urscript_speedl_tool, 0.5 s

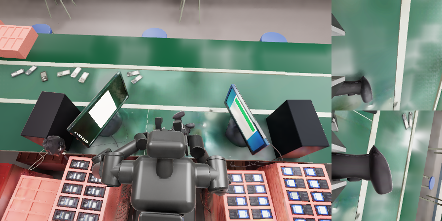R 83 1138 471, 2 58 82, 99 -13 7, 44. L 18 1310 517, 40 71 58, 91 -34 -23, 61. Camera 1441, 0 89 46, 100 0 0

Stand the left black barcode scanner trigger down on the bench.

speedl(in_tool([0.011, 0.241, -0.050, 0.49, -0.08, 0.42]), a=5) # right
rq_move(208) # right
speedl(in_tool([-0.044, 0.138, 0.144, -0.12, 0.01, -0.04]), a=5) # left
rq_move(108) # left
